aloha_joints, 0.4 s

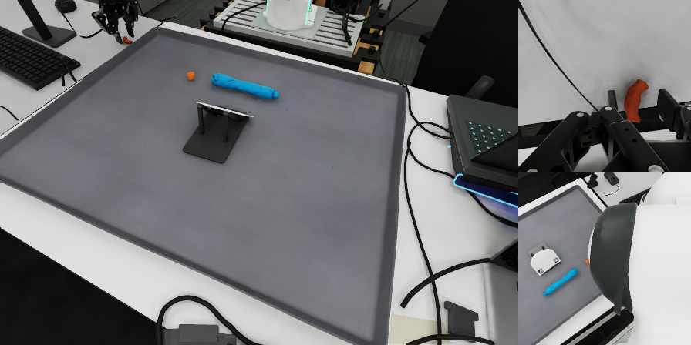R joints -34 23 -12 -134 -9 162 -119, 363 -404 9, -3 -18 -98, -99 13 1, 44. Camera 899 309 418, -51 -23 -83, -43 90 2
[-0.588, 0.403, -0.213, -2.332, -0.166, 2.827, -2.084, 0.50]

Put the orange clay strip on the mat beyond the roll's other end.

[-0.609, 0.430, -0.200, -2.317, -0.151, 2.843, -2.101, 0.50]
